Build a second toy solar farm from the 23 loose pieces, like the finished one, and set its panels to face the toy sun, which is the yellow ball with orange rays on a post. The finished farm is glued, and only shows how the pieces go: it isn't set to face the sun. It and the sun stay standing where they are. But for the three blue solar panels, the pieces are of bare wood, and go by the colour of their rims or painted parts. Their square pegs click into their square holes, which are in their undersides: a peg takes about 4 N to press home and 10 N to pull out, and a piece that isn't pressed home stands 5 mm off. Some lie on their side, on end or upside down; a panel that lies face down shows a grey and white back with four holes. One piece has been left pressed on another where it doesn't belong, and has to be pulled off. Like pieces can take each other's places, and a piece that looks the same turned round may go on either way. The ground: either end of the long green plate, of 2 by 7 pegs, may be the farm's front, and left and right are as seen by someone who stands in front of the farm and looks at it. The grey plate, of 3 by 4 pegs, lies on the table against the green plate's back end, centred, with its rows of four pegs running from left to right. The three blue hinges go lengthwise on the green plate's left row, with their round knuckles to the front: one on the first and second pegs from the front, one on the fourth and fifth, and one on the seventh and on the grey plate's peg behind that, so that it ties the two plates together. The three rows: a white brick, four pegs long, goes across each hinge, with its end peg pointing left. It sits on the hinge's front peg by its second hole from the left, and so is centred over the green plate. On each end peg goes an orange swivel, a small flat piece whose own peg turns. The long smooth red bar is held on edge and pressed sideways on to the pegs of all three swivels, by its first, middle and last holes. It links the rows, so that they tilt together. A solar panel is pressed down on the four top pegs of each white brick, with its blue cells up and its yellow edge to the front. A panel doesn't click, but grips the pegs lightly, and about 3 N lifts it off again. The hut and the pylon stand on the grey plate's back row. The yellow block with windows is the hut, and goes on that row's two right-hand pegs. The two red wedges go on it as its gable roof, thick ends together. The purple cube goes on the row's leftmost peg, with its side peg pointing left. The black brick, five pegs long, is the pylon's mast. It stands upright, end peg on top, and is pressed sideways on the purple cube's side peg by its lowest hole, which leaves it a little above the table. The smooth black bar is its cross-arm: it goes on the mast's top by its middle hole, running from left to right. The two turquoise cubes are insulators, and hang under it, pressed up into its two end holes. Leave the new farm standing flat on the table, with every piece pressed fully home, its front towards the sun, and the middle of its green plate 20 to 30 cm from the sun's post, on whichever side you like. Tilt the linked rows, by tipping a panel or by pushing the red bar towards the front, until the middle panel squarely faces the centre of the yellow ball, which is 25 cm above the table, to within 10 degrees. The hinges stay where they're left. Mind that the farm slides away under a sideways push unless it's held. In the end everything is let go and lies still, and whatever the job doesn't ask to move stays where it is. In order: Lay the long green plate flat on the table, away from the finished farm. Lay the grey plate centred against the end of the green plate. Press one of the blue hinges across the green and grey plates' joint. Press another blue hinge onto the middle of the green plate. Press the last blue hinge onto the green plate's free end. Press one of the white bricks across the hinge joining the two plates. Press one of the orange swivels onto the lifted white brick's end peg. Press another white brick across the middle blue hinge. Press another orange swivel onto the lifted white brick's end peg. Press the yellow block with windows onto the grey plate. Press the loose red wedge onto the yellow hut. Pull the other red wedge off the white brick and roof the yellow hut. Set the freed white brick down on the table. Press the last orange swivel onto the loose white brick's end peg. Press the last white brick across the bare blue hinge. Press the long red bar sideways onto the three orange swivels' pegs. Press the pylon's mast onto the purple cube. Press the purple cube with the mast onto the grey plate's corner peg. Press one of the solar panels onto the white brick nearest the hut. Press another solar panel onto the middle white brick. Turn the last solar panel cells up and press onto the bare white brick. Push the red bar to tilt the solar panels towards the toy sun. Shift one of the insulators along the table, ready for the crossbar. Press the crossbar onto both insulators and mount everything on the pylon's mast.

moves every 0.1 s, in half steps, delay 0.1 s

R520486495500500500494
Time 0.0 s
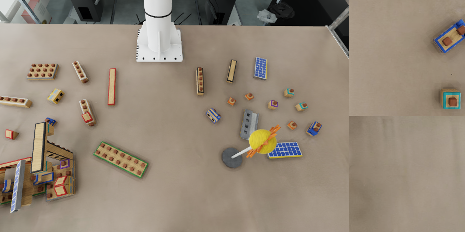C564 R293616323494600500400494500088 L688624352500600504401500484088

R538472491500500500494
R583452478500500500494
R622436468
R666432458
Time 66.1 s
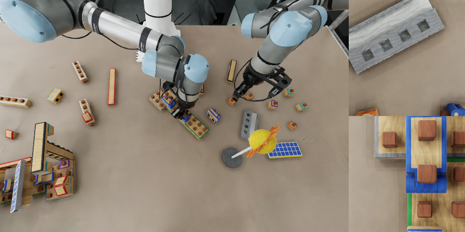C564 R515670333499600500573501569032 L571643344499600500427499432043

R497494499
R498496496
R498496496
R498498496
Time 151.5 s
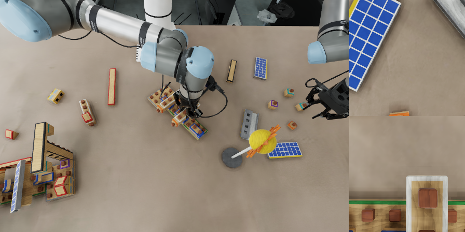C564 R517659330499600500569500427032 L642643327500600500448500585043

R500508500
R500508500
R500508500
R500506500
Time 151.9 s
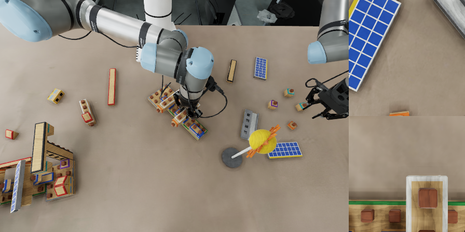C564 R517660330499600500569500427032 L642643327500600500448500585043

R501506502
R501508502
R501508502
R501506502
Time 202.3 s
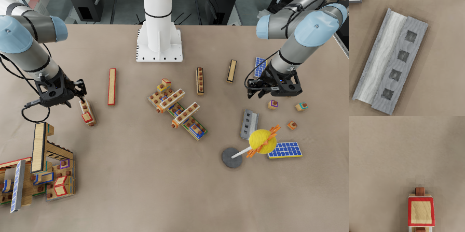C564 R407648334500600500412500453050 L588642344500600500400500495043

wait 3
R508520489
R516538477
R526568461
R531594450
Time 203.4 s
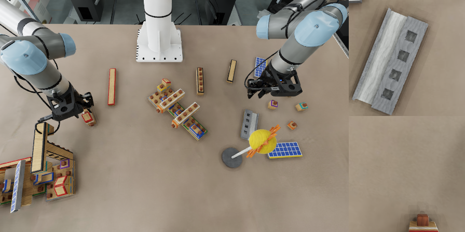C564 R411661327500600500412500453050 L588642344500600500400500495043

R503554496
R502534499
R500520500
R501512502
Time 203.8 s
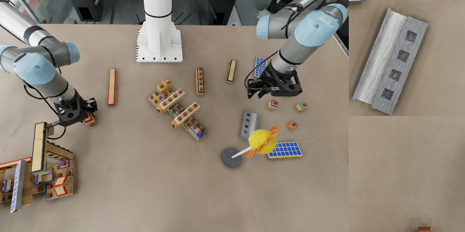C564 R412668326500600500412500453050 L588642344500600500400500495043

R501508502
R501504502
hold
hold
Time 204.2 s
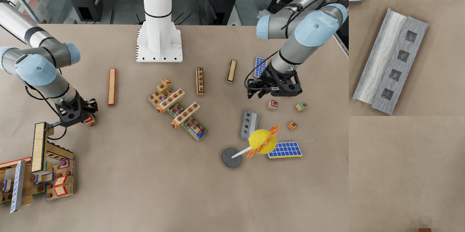C564 R412669326500600500412500453050 L588642344500600500400500495043

R500500500500500500460
R500500500500500500460
R500498500500500500460
hold
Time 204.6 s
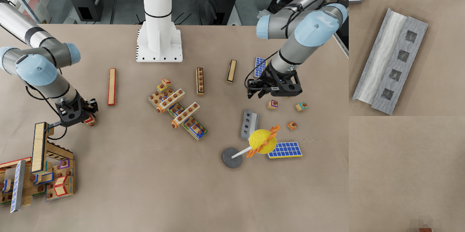C564 R412669327500600500412500453046 L588642344500600500400500495043

R500498500500500500460
R498496501500500500469
R498498501500500500469
R498498501500500500469
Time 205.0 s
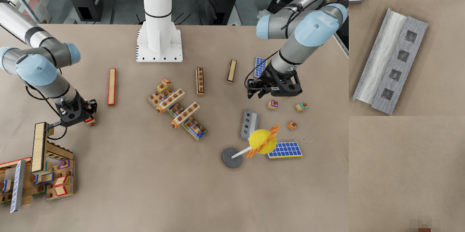C564 R412669327500600500412500453032 L588642344500600500400500495043

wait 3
R499478498 L478496506498498505514
R499456498 L456490510495496509514
R509438500502502495490 L410480521490490520514
R519426502505504491490 L368470530483484530514
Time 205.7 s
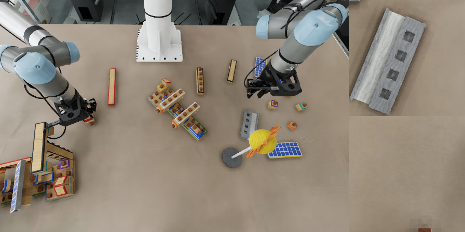C564 R412667327500600500412500453032 L586642345498600499400498494049

R557420508510508484490 L328462538477476544500
R592418512516512477490 L299454543470470554500
R639412518521518470490 L281448547466466563500
R672408522523520465490 L271444549463462571500
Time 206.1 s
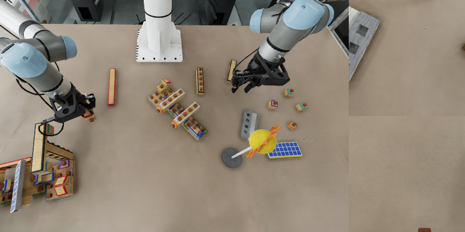C564 R417658328506600504411507456032 L568638348484598489403482487057

R696406526524522462490 L266440552462460574500
R711408528526522461490 L264438553461458576500
R718408529526522461490 L264436553461460576500
R723410531525520464490 L268436553463460575500
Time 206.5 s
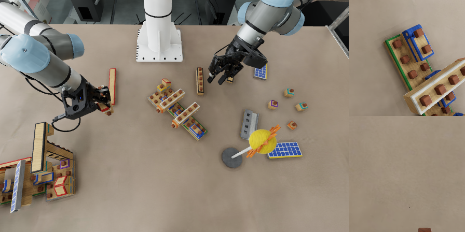C564 R439647330522597512410525465032 L540633354460586469415453478057

R724412533525520464490 L284440550466464569500
R722414534524518466490 L301444546469468561500
R705420531521516470490 L331454541477472549500
R691426529518514474490 L355462536481478540500
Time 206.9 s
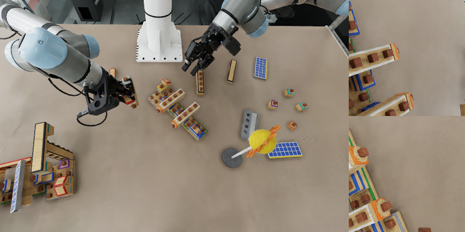C564 R466636334537591519412541476032 L514626359444566450435428476057

R662436525516512477490 L389470528487484528500
R641446521513510481490 L417478522490488520500
R608458517509508487490 L447486514494494512500
R584468513506504490490 L467492509497496508500
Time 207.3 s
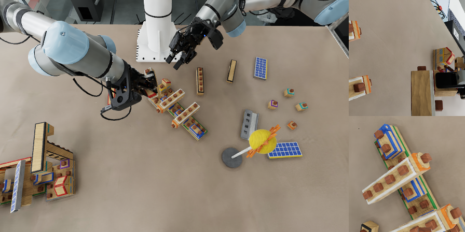C564 R486628336547585522416551484032 L499622363440555442448418476057

R555480509504502494490 L482496504
R535488508 L490498502
R520494506 L494498501
R511498504 L496500502
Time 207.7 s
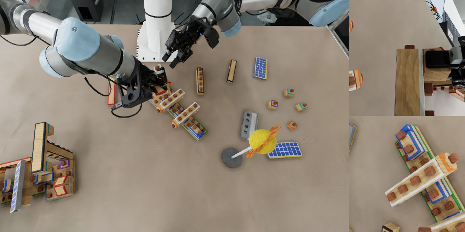C564 R493625338550583523417554486032 L496621363440553441450417476057

R508498503
R505500502
R505500502
hold
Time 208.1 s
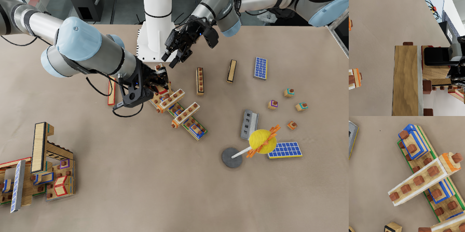C564 R494625338550583523417554486032 L496621364440553440450417476057

hold
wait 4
L501472497
L501446497
L502408495
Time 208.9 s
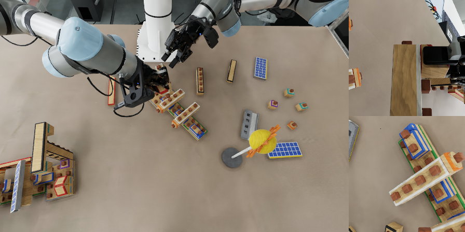C564 R495625338551583524417554486032 L496620364440553440450417476057

L503380492
L503368488
L502362486
L502388481
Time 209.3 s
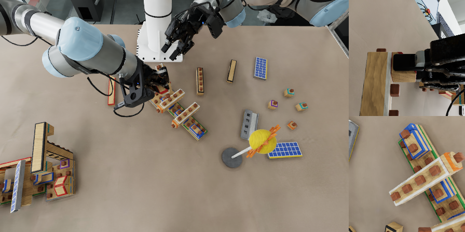C564 R495625338551583524417554486032 L496608363440553441450417476057

L504416476497500499500
L503484474
L502542472
L501598473
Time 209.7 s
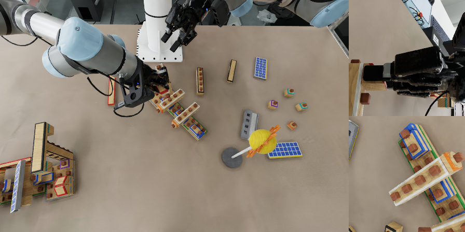C564 R495625338550583524417554486032 L496598360440553440450417477057

L498636477
L498644481
L498642486
L486616480
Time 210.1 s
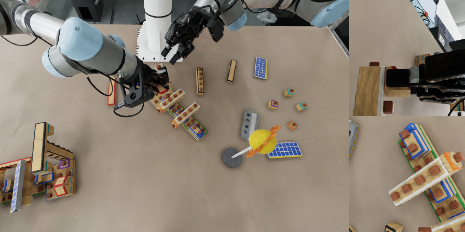C564 R495625338550583524417554486032 L496612357440553440450417477057

L476590474
L472562469
L470544470
L477526475
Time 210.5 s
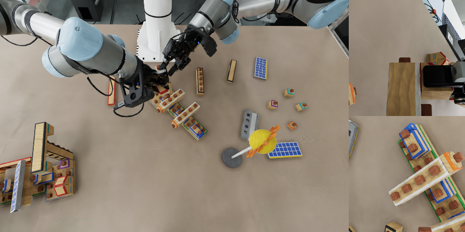C564 R495625338550583524417554486032 L494624355440553440450417477057

L485516483
L490508489
L497502493
L498500496
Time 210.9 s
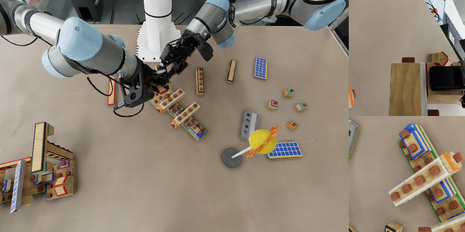C564 R495625338550583524417554486032 L492627353440553440450417477057

hold
L499498498499500498460
L499498498499500498460
L500500500499500498460
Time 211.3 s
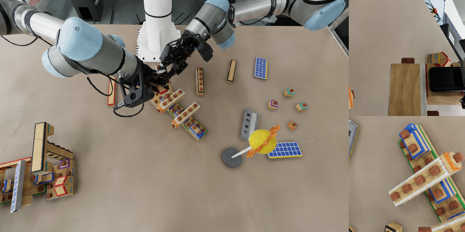C564 R495625338550583524417554486032 L492627352440553440450417477057

hold
L500498500500500500460
L500498500500500500460
L500500500500500500460
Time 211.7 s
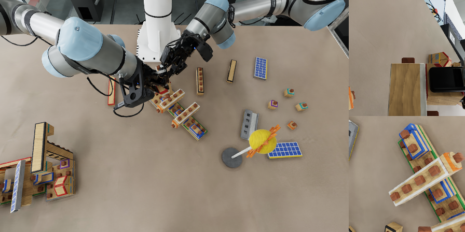C564 R495625338550583524417554486032 L492627352440553440449417477044

L503502501
hold
L503504501
L504506503
L505508502
L506510504
L506512504
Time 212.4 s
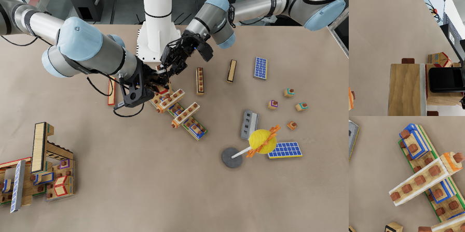C564 R495625338551583524417554486032 L492627352440553440449417478044

L508514503
L509516505
L509520505
L512522506
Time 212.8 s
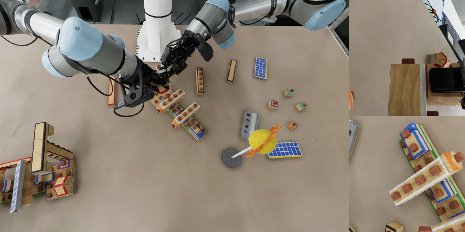C564 R495625338551583524417554486032 L492627353440552440450416478044

L512524506
L512526506
L513526505
L513526505
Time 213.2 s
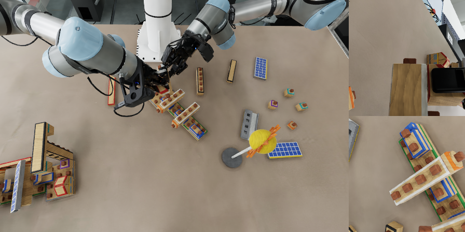C564 R495625338551583524417554486032 L493628353440552440450416478044

L506514504
L504512505
L504512505
L504512505
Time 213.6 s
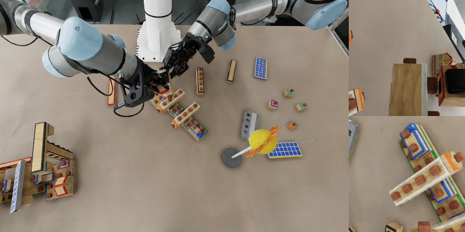C564 R495625338551583524417554486032 L494630353440553440449417478044

L504512505
L504512505
L504512505
L504512505
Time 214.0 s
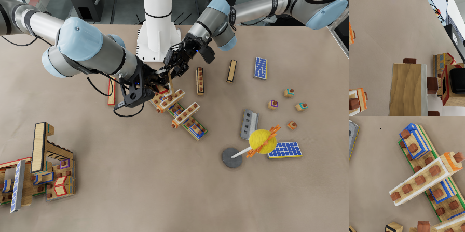C564 R495625338551583524417554486032 L495631353440553440449417478044

L504512505
L504512505
L504510503
L502510504
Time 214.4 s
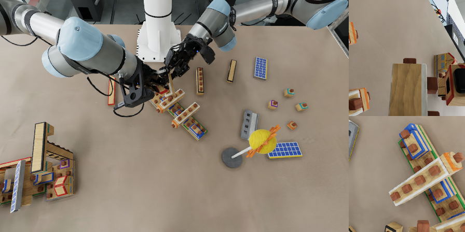C564 R495625338550583524417554486032 L495632354440553440449417478044

L501508502
L501506502
L501506502
L501504502
L499504503
hold
